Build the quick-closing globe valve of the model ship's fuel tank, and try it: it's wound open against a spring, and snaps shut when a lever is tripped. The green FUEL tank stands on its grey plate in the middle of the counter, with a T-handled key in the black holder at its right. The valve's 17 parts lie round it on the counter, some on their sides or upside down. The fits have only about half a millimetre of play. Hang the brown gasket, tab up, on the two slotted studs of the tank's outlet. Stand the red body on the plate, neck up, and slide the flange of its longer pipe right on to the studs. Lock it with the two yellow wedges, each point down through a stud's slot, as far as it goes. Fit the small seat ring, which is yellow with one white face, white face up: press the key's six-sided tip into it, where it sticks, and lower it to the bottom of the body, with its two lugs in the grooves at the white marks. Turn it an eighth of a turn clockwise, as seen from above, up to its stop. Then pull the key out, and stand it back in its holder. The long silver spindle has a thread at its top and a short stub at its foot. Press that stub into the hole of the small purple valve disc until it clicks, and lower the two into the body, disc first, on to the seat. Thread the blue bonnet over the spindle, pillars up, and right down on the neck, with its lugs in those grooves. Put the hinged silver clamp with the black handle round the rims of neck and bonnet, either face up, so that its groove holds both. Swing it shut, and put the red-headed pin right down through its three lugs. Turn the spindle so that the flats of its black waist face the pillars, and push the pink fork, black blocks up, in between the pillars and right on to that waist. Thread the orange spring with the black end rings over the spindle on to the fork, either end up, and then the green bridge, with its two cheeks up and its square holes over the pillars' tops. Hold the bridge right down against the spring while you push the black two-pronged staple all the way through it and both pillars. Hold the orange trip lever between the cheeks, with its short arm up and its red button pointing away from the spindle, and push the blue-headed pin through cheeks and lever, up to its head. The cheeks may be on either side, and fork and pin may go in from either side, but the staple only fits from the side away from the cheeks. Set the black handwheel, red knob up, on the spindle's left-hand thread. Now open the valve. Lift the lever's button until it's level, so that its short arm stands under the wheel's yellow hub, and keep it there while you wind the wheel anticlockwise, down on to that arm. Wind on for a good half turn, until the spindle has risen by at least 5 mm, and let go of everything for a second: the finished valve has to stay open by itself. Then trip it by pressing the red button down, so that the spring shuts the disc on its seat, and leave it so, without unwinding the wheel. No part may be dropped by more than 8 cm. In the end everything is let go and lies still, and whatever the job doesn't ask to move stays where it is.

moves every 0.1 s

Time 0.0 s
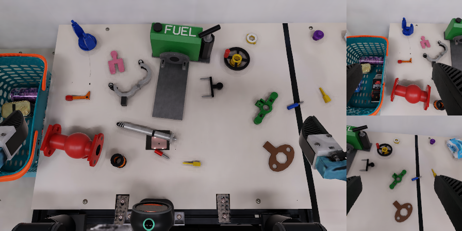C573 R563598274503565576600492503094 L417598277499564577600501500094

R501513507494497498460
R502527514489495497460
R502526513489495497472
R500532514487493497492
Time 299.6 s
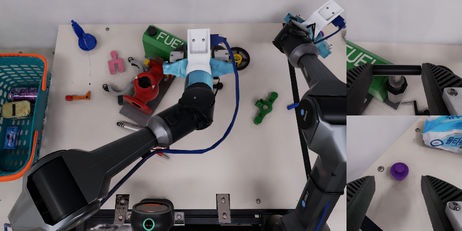C573 R606668363565560546558499419059 L511642336509552585599492494064

L501504499498500500490
L501504500
L501504500
L502503499
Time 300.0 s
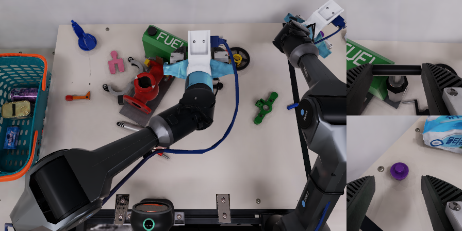C573 R606668363565560546558499419059 L511643336509553584600492494064

L502503499
L502503499
L501504499
L501504499
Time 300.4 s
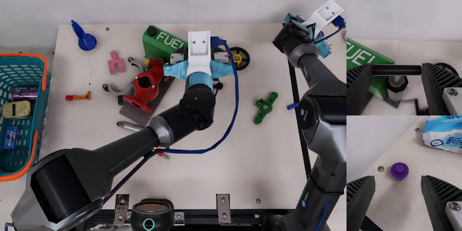C573 R606668363565560546558499419059 L511644336509553584600492495064

L501504499
L502504500
L502505500
L502505499
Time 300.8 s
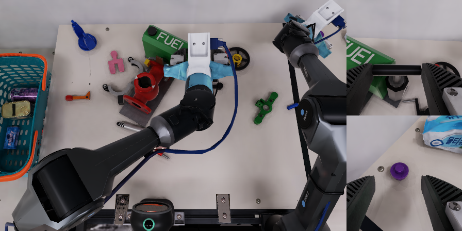C573 R606668363565560546558499419059 L511646336509554584600492495064

L501504499
L501504500
L501504500
L502503499
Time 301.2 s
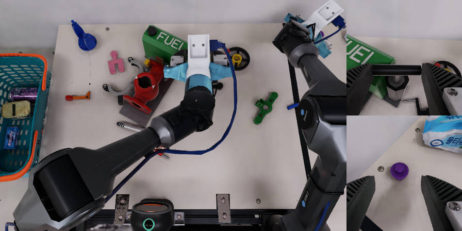C573 R606668363565560546558499419059 L511647336509554584600492495064

L502502499
hold
hold
hold
L501500500500501499514
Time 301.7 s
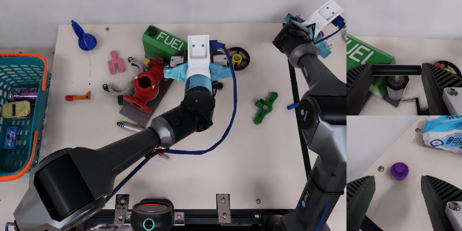C573 R606668363565560546558499419059 L511647336509554584600492495065

L501500500500501499510
L501500500500501499506
hold
hold
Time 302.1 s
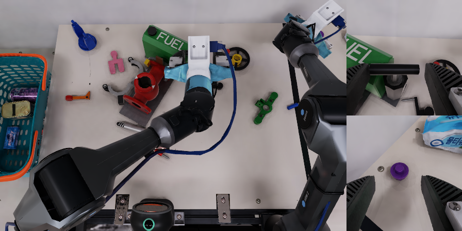C573 R606668363565560546558499419059 L511648336510554584599492494074

L499498500
hold
L500498500
hold
hold
